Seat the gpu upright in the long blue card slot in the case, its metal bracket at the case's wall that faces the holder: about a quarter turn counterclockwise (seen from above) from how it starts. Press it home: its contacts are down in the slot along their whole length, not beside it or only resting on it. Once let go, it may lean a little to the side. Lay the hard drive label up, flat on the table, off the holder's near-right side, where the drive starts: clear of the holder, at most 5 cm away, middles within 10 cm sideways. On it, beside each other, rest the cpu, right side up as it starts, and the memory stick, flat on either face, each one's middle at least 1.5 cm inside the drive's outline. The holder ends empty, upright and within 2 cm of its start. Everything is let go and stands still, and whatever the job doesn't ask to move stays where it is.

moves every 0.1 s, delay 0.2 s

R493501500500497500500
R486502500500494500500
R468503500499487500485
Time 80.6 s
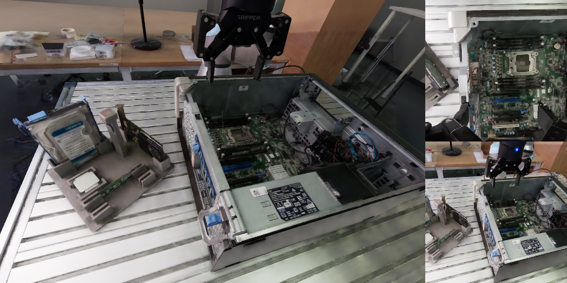C546 R515543333504600504597495524088

R452505499498481501485
R431507499498473501469
R415509499497466501469
R404512500497462501460
R397513500497459501468
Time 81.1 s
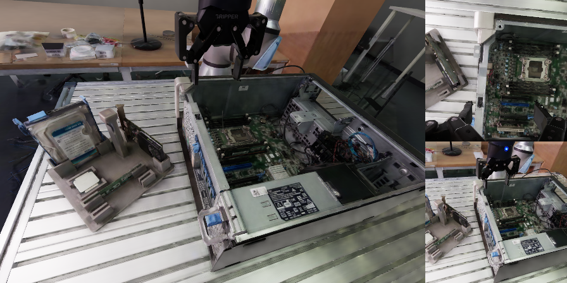C546 R504544333503600503592496538076

R405527500497462502466
R414540501497466502475
R438550501498475501482
R459557501499484501490
R477550501499491500495
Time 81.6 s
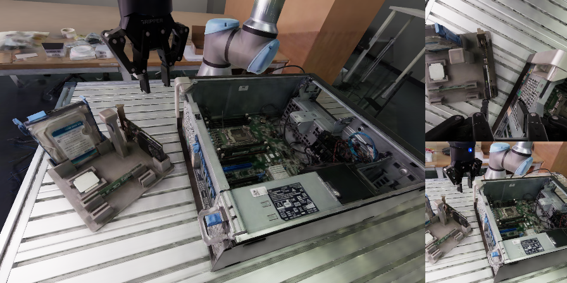C546 R476550333501600501571499571038

R488542501500495500500
R494529501
R497518501
R499510500
R499505500
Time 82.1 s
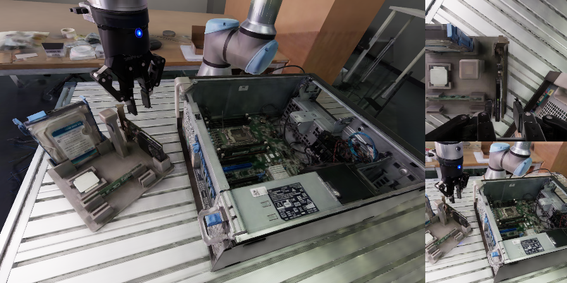C546 R468563333500600500563500578030

R500503500
hold
hold
hold
hold
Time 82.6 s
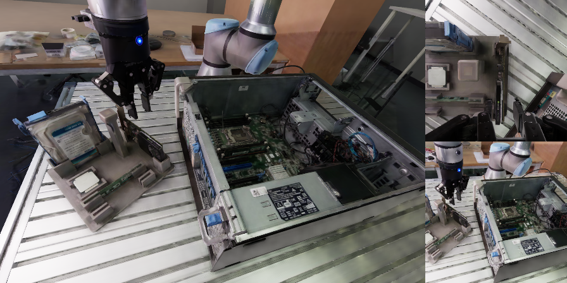C546 R468566333500600500562500578030

hold
R500507500
R499515500
R499534499
R499550499
R499558499
R499561500
R500552500
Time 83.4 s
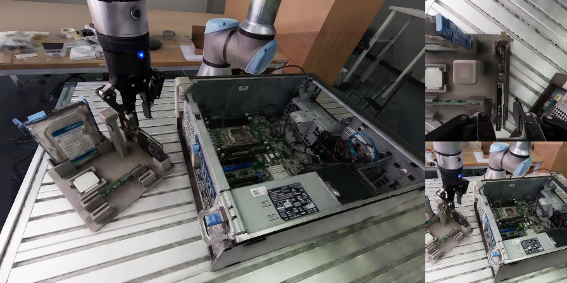C546 R468572333500600500562500578030

R500543501
R500530501
R500520501
R500510500500500500470
R500504500500500500470
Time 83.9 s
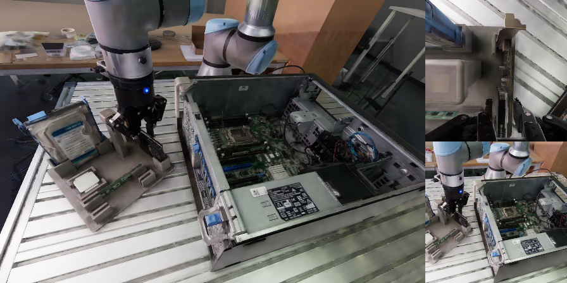C546 R468587333500600500562500578030

R500501500500500500470
hold
R500500500500500500478
R500500500500500500485
R500500500500500500485
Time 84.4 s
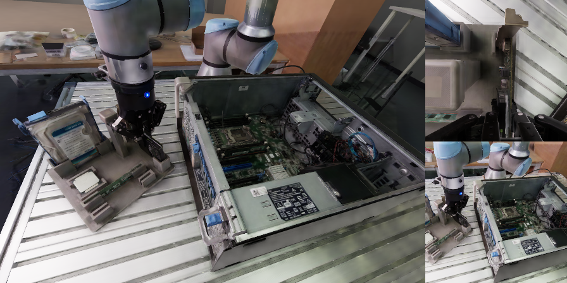C546 R468589333500600500562500578016

R500492500500500500485
R500485500
R500468500
R499453499
R499432499
R499414499
R499399499
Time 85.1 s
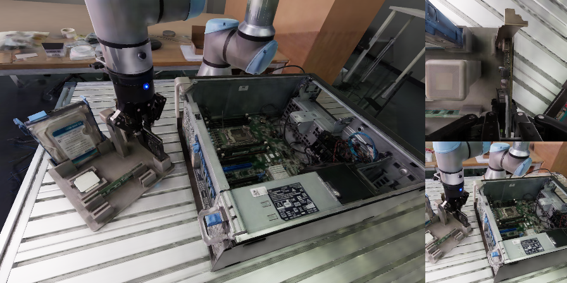C546 R468583333501600501562499578016

R499388500
R504388499499498500490
R509390499499496500490
R531411496500488501490
R552431494500480501490
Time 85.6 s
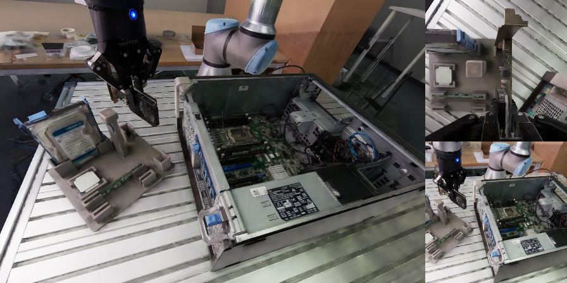C546 R467554333501600501562499578016

R575456490501470501490
R592475488501463501490
R603488486502459501490
R609495486502456502490
R612498486502455502490
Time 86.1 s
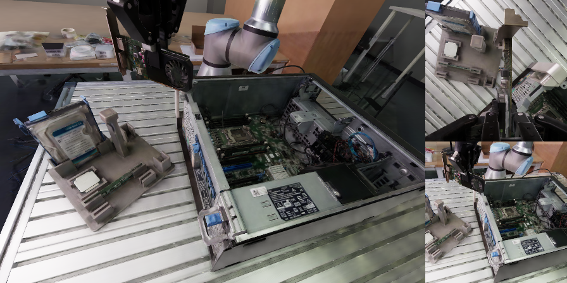C546 R484535330500600501543499590016

R613500486502455502490
R608506486502456501490
R603512486502458501490
R580534489501467501490
R559555490500475501490
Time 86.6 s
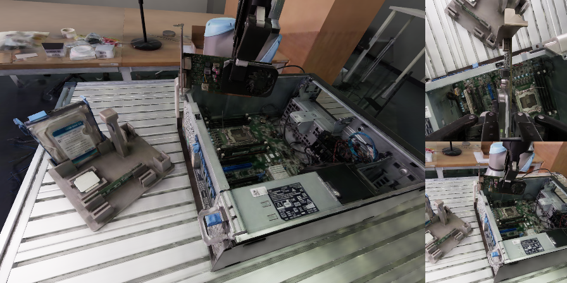C546 R517535326497600503498497600016

R535577493500484500490
R517593496500491500490
R506595498500495500490
R500593499
R496581499
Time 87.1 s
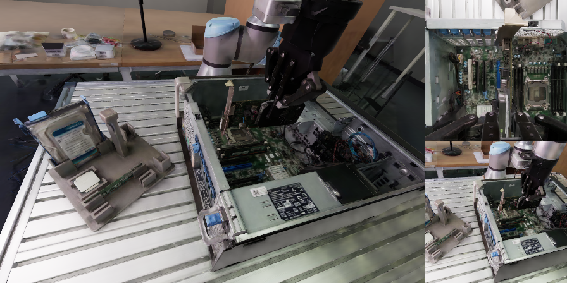C546 R533549323496600503474496596016

R494569499
R493554499
R493542499
R494528499
R496517499
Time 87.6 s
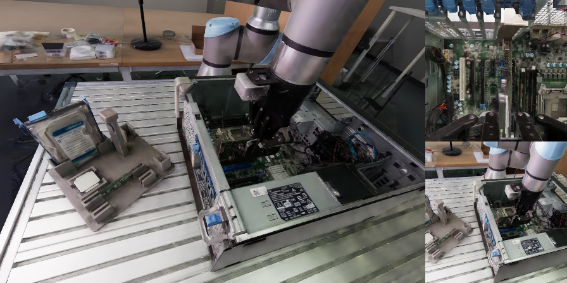C546 R533576322496600503471496596016

R497509499
R499504499
R499502500
hold
hold
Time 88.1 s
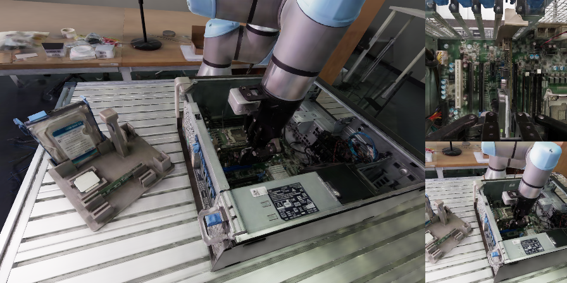C546 R532581322496600503471496596016

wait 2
R496501498
R492502497
R490503496501501500490
R490504496
R492504496
R495504497
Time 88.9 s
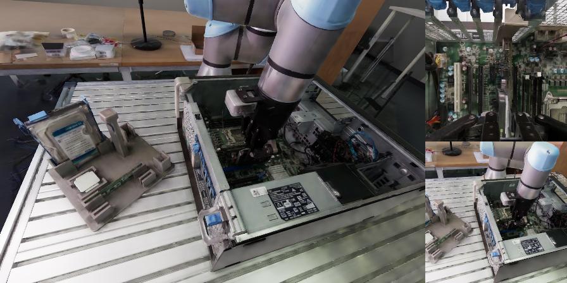C546 R530582322496600503471496596016

R497504498
R498504498
R499504498
R500504499
R500504499
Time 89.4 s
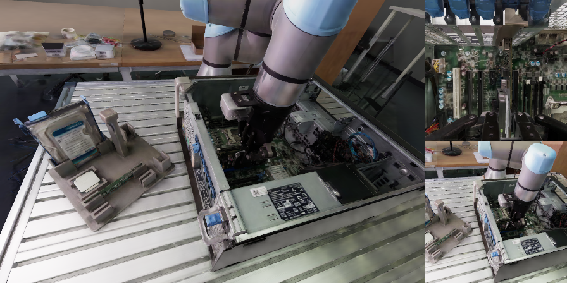C546 R528583321496600504472495596016

R500503500
hold
hold
hold
hold
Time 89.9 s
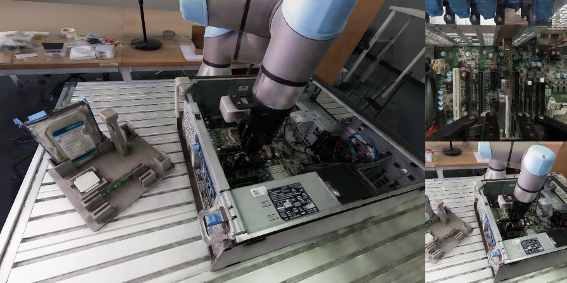C546 R528584321496600504472495596016

hold
hold
R500501500
R499502500
R499503499
R499503499
R499503499
R499503500
R500502500
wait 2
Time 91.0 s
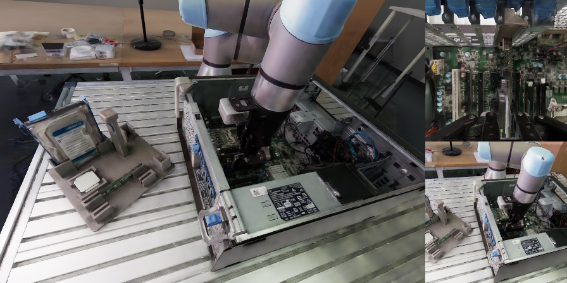C546 R528585321496600504472495596016

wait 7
R500501500500500500519
R500501500500500500519
R500500500500500500519
R500500500500500500519
R500493500500500500517
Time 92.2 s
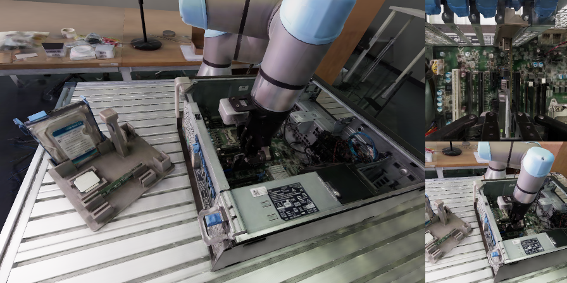C546 R528585320496600503472496596016

R500486500
R499469500
R499454498
R495434498
R493419497
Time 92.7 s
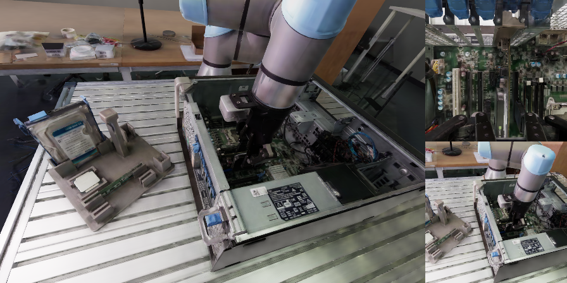C546 R528584321496600504472495596034

R479411497499498500500
R466407498499496500500
R443425500499491499500
R423444502499487499500
R407467504499484499506
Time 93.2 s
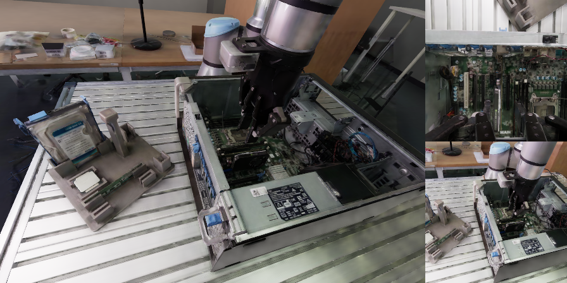C546 R524560320496600503471496596034

R396484506499481499506
R390495506499480498508
R387501507499479498508
R386503507499479498507
R385506507499479498500
